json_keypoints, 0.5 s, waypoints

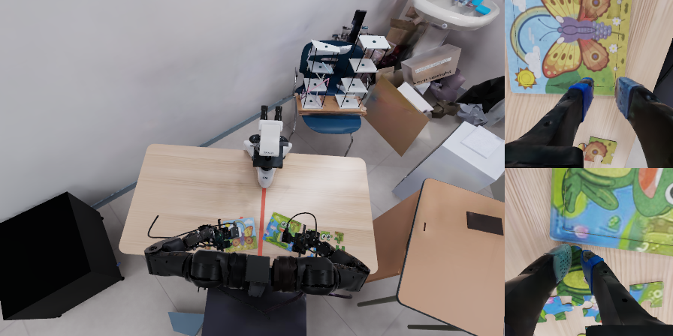R 175 -159 34, 6 20 -98, 98 -19 2, 12. L 167 134 74, 9 -41 -91, -97 -23 1, 19. Camera -101 25 1319, 46 3 -89, 7 -100 1
{"right": {"points": [167.7, -182.3, 151.7, 159.3, -155.7, 33.9, 190.6, -161.6, 34.7]}, "left": {"points": [156.0, 183.1, 183.2, 147.7, 130.0, 74.2, 185.5, 138.8, 73.9]}}

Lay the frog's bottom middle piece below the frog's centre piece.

{"right": {"points": [118.3, -291.0, 146.4, 107.4, -266.2, 28.8, 133.0, -267.5, 28.9]}, "left": {"points": [155.8, 182.9, 183.2, 147.0, 129.8, 74.2, 186.0, 138.8, 74.0]}}
